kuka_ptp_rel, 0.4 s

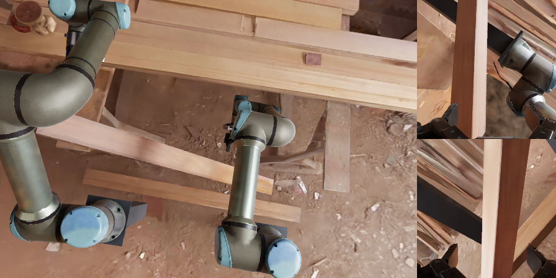R joints 89 10 51 -82 -94 53, 398 -195 333, -93 -4 -36, 26 61 -75, 88. L joints 94 -47 74 -47 -88 -125, 409 471 882, -94 -4 -33, -24 -61 76, 88. Camera 144 22 1863, 20 -4 -98, 16 -98 8

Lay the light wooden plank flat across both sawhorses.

R: PTP_REL {A1 0.38, A2 1.76, A3 -3.20, A4 2.61, A5 -0.57, A6 -0.34}
L: PTP_REL {A1 0.34, A2 0.54, A3 -0.45, A4 0.42, A5 -0.31, A6 -0.47}
